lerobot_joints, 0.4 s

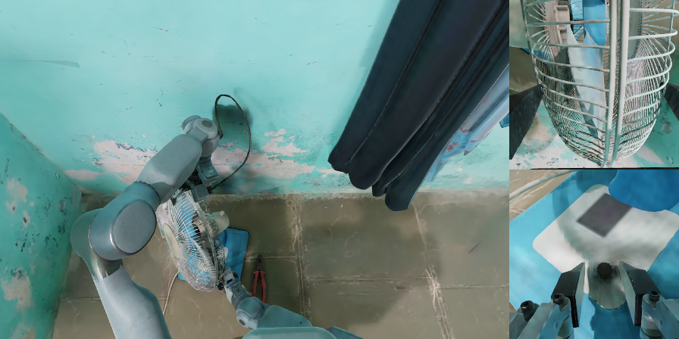R joints -51 85 -40 61 35 -1 25, 403 175 42, 66 45 -60, 50 -86 -9, 31. L joints 114 75 -58 -72 -40 -34 80, 515 241 511, -18 25 -95, -46 83 31, 93. Camera 76 58 1525, 48 -3 -88, -2 -100 2
{"right_j1.pos": -50.9, "right_j2.pos": 85.4, "right_j3.pos": -39.7, "right_j4.pos": 60.8, "right_j5.pos": 35.1, "right_j6.pos": -1.3, "right_j7.pos": 24.9, "right_grip.pos": 30, "left_j1.pos": 114.4, "left_j2.pos": 74.6, "left_j3.pos": -58.0, "left_j4.pos": -72.3, "left_j5.pos": -40.3, "left_j6.pos": -34.1, "left_j7.pos": 79.9, "left_grip.pos": 92}

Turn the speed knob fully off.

{"right_j1.pos": -51.1, "right_j2.pos": 86.3, "right_j3.pos": -40.3, "right_j4.pos": 59.8, "right_j5.pos": 37.4, "right_j6.pos": 0.9, "right_j7.pos": 27.2, "right_grip.pos": 0, "left_j1.pos": 114.5, "left_j2.pos": 74.5, "left_j3.pos": -58.1, "left_j4.pos": -72.5, "left_j5.pos": -40.3, "left_j6.pos": -34.0, "left_j7.pos": 79.7, "left_grip.pos": 53}
